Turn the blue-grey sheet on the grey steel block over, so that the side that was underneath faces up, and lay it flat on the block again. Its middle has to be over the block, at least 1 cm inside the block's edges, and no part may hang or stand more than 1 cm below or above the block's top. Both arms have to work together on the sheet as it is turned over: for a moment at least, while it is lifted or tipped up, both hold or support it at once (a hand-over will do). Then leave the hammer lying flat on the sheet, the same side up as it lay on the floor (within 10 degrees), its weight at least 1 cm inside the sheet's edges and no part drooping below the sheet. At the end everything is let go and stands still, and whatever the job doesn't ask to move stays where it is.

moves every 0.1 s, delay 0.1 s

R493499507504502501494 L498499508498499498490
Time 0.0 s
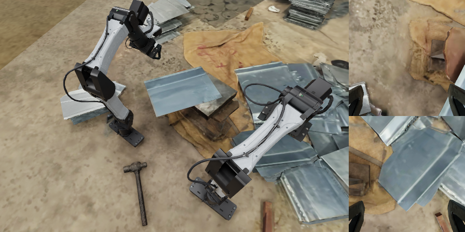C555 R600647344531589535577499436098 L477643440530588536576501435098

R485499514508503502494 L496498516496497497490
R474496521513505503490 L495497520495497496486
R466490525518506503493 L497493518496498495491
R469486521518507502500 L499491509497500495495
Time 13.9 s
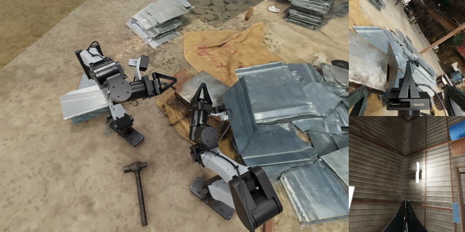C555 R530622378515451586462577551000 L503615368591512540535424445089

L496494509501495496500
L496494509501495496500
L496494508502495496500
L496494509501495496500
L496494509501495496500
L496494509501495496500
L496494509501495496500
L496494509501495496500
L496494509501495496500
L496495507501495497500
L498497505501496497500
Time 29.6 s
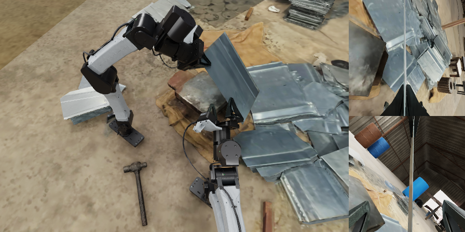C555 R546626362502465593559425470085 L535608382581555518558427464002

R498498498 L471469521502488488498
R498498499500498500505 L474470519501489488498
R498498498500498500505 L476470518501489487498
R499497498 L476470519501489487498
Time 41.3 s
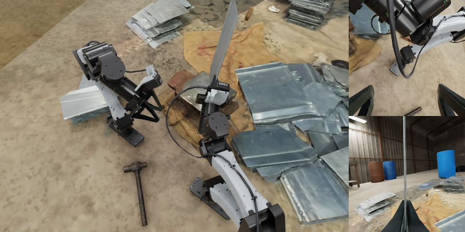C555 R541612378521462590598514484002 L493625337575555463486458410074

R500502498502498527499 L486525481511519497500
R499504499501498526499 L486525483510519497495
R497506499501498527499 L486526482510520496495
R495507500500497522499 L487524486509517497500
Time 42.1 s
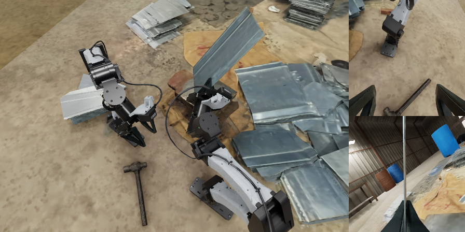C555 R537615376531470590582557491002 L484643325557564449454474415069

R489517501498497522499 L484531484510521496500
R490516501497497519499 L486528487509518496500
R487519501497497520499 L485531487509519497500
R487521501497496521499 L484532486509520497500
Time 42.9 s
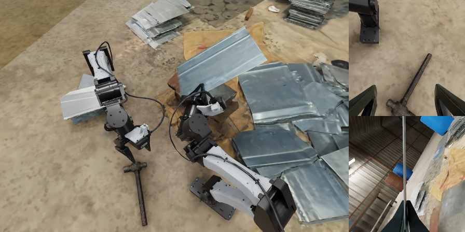C555 R530621374536480591552585498002 L475662317540573445429486431066

R485532502494497515499 L485537489510520497500
R485536502494496516499 L485538489510521497500
R486535503494497513499 L486536491509519497500
R487540503493496513499 L487539492509520498500
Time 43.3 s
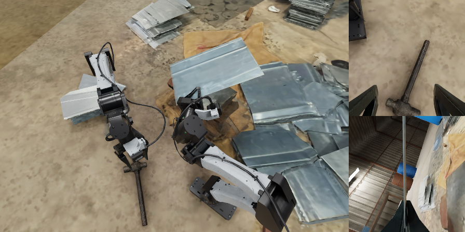C555 R526625373536486592530595503002 L470674314529579447417493444065

R487545503493496513499 L487540492509522497500
R488545503492496510499 L488538494508520498500
R489546503492497508499 L489536495508519498500
R490547503491498506499 L490530496506517498500
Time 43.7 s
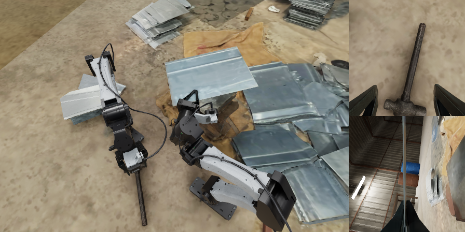C555 R524628373535490593512599506002 L468684313522583449410496456065

R491546502491498504499 L492528497506516498500
R492544502491498502499 L492526499506514498500
R494540502491499499499 L494521501504512498500
R496538502491499498499 L495519502504510498495
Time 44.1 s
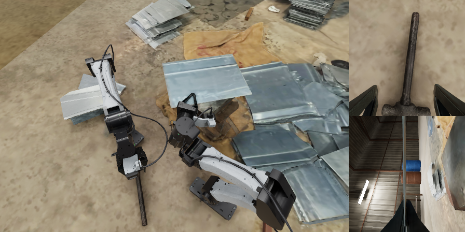C555 R523633373534493594499600507002 L466691311516586451406498466065

R496537501491499496499 L495517503504509498495
R496537501490499495499 L496518503504508499500
R496536501490499495499 L496518504504508499500
R496535501491499495499 L496519505505508499500
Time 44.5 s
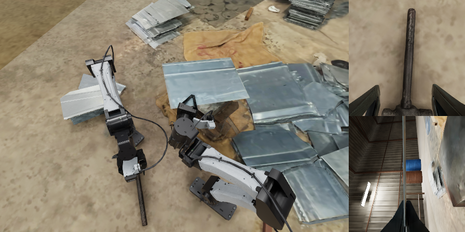C555 R522635373533495594493599508002 L465694310514586451404499472060

R496535500491499495499 L495518505505508499500
R497534500491500494499 L496516506504507500500
R497531500491500493499 L496513506503505500500
R498530501491500492499 L497511507503504500500
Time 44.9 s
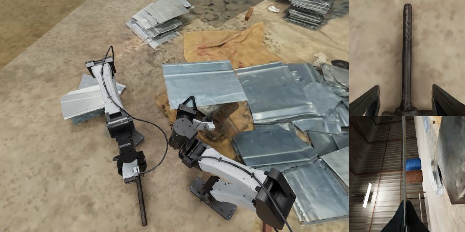C555 R522637373533496594489599508002 L465696310512587452403500476060

R498530501490500491499 L498510507503503500500
R498529501490500491499 L498510507504503500500
R498529501490500491499 L498510508504503500500
R498528501491500491499 L498510508504503500500
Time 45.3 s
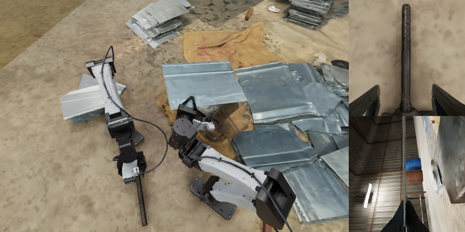C555 R522637373533496594489599508002 L464696310511587451403499477060

R498527500491500491499 L498509508503503499500
R498527500491500491499 L498509508503503499500
R498527500491500491499 L498509508503502499500
R498527501491500491499 L498509508503502500500
R498527501491500491499 L498509508503502500500
R498527500491500491499 L498509508503502500500
R498527500491500491499 L498509508503502500500
R498527501491500491499 L498509508503502500500
R498527501491500491499 L498507507503502499500
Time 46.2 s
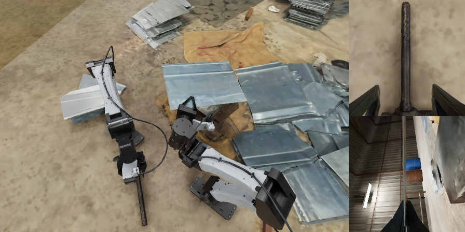C555 R522638373533497594488599508002 L464698311511587453403500478060

R498527500491500490499 L499503504
R498527500491500490499 L500501503
R498527500491500491499 L500501502
R498527500491500491499 L500501502
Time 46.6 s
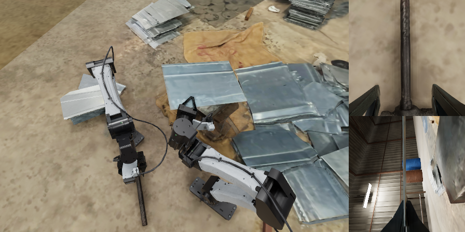C555 R522638373533497594488599508002 L464699311510588453402500478060

R498527500491500490499 L500501502
R498527500491500490499 L500501502
R498527500491500491499 L500501502
R498527500491500491499 L500501502
R498527501491500490499 L500501502
R498527500491500490499 L500501502
R498534501490500490499 L500513504
R498541501490500489499 L500524505
R497550501488500487499 L501535505500500500495
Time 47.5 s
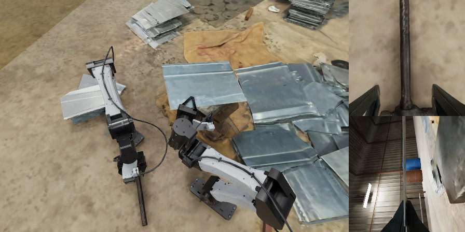C555 R522638373533497594489599507002 L463701312510588454402500479060

R497555501488500487499 L503537500498500500495
R498557500488500487499 L505531494497499499495
R499558499489500488499 L505525490495499499500
R501555498490500489499 L506514486494500498500
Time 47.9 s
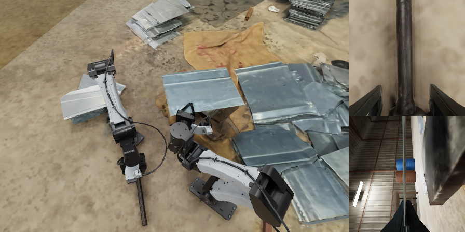C555 R521649373532500595497600501002 L462715317509591459402500479054

R502552497491501491499 L506508487494500498500
R503545496492501492499 L505504489495500499494
R503541496492501493499 L504504491496499499494
R504536495493501494499 L503505494497499500495
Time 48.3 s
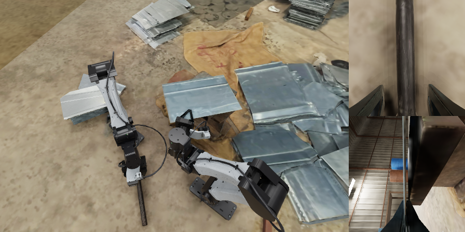C555 R521660373532503595502600497002 L463718314510589456402501479048

R505535495493501493499 L502506495
R505533495492501492499 L502504496498499500460
R505531495491501490499 L502502496498499500460
R505530495491501490499 L502500496498499500474
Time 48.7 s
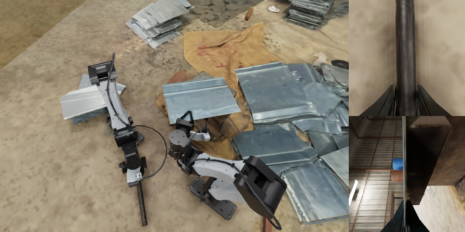C555 R521661373532502595498600499002 L463720314510589455402500480021

R505530495491501489499 L502500496499499500479
R505530495491501489499 L502500496499499500479
R504530495490501489499 L502500496499499500479
R504530496490501489499 L503494493497499499490
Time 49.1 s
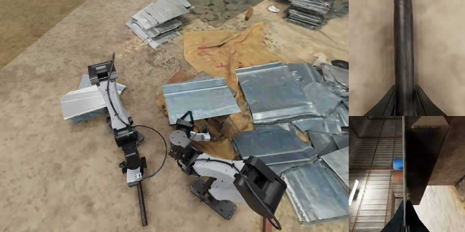C555 R521661373532502595498600499002 L463720314509589455402500480021

R504530496490502489499 L504489491496499499490
R504530496490501489499 L505485489495499499490
R504530496490501489499 L505482488495499498490
R504530496490501489499 L506479487494499498490
R504530496490501489499 L507477485493499498490
R504530496490501489499 L507474484493500498490
R504530496490501489499 L508471481492499497490
